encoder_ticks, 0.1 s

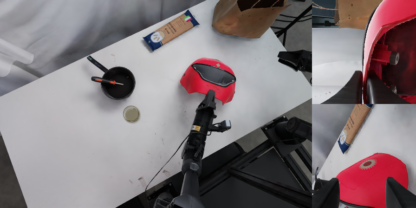R joints -53 68 -36 67 68 -38, 271 -347 237, 78 38 -49, -28 -50 -82, 39. L joints -53 96 -35 0 -49 90, 282 -44 217, 63 -77 -12, -8 9 -99, 4. Camera 233 214 896, 17 -9 -98, -49 -87 0
1443,2820,1637,2807,2825,1612,39,1444,3140,1651,2044,1488,3073,4

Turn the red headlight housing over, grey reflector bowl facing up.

1443,2820,1637,2807,2825,1612,40,1443,3189,1682,2056,1393,3074,0
